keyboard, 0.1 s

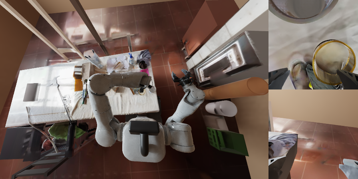R 327 651 303, -22 29 93, 97 -1 23, 79. L 21 793 200, 0 100 0, -36 0 -93, 65. Camera 870, -9 97 22, 100 9 0

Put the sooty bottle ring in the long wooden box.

L> d1 f4 e1 x42
